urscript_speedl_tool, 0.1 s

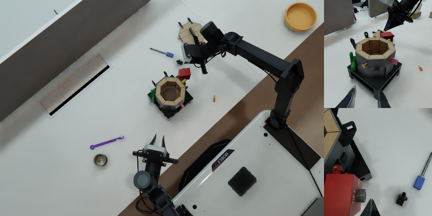R 89 1048 435, -68 72 -15, -20 1 98, 0. L -30 975 96, 19 21 96, 98 1 -19, 27. Camera 1200, -2 98 22, 100 2 0

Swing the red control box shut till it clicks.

speedl(in_tool([-0.040, -0.057, 0.010, 0.05, 0.00, 0.00]), a=5) # right
rq_move(255) # right
speedl(in_tool([0.000, 0.000, 0.000, 0.00, 0.00, 0.00]), a=5) # left
rq_move(173) # left
